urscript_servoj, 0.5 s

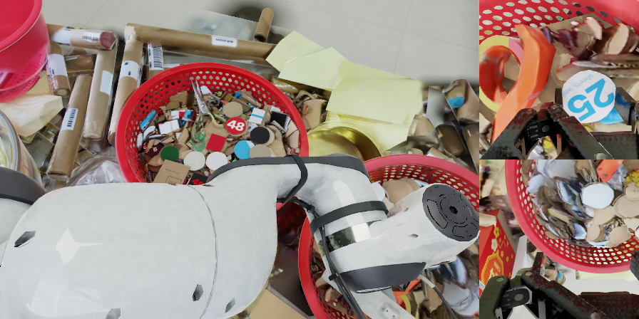R joints -6 -64 -6 -160 0 127 -11, 351 -363 407, 51 1 -86, 1 100 2, 88. L joints -36 14 -19 -114 6 128 -40, 353 -176 192, 0 0 -100, 34 94 0, 56. Camera 157 5 876, 46 17 -87, 33 -94 0
servoj([-0.1061, -1.1100, -0.0997, -2.7926, -0.0018, 2.2107, -0.1905]) # right
rq_move(0) # right
servoj([-0.6259, 0.2465, -0.3269, -1.9945, 0.1020, 2.2346, -0.6924]) # left
rq_move(92) # left

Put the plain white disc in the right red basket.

servoj([-0.5601, 0.0837, -0.2980, -2.0256, 0.0299, 2.1135, -0.5587]) # left
rq_move(48) # left
